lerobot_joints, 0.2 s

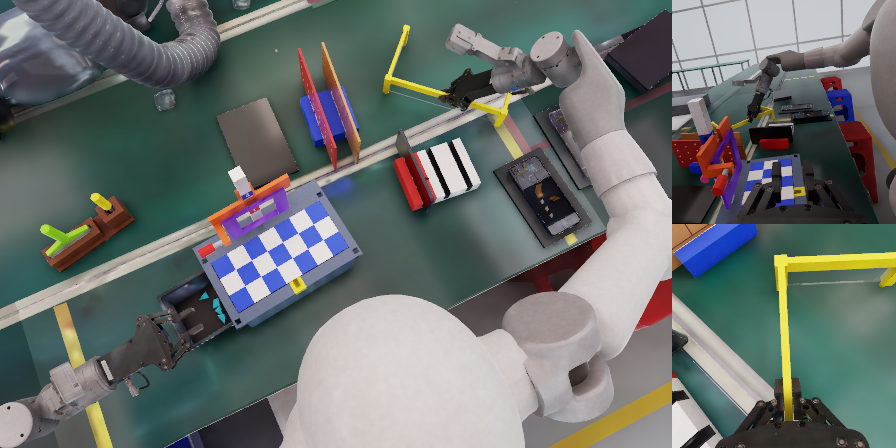R joints 36 64 -34 -64 26 24 63, 517 -417 63, 43 45 -78, 72 -70 0, 7. L joints 47 68 -32 -111 -71 -15 -77, 256 206 265, 12 -99 2, -99 -12 -9, 20. Camera 90 43 1037, 26 -12 -96, -42 -91 0
{"right_j1.pos": 36.4, "right_j2.pos": 63.6, "right_j3.pos": -34.4, "right_j4.pos": -63.8, "right_j5.pos": 26.2, "right_j6.pos": 24.2, "right_j7.pos": 62.6, "right_grip.pos": 10, "left_j1.pos": 47.2, "left_j2.pos": 68.5, "left_j3.pos": -32.3, "left_j4.pos": -111.2, "left_j5.pos": -70.9, "left_j6.pos": -15.2, "left_j7.pos": -76.8, "left_grip.pos": 29}

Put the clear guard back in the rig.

{"right_j1.pos": 38.9, "right_j2.pos": 65.8, "right_j3.pos": -33.7, "right_j4.pos": -66.5, "right_j5.pos": 26.3, "right_j6.pos": 27.6, "right_j7.pos": 64.9, "right_grip.pos": 0, "left_j1.pos": 47.2, "left_j2.pos": 68.5, "left_j3.pos": -32.3, "left_j4.pos": -111.2, "left_j5.pos": -70.9, "left_j6.pos": -15.2, "left_j7.pos": -76.8, "left_grip.pos": 30}
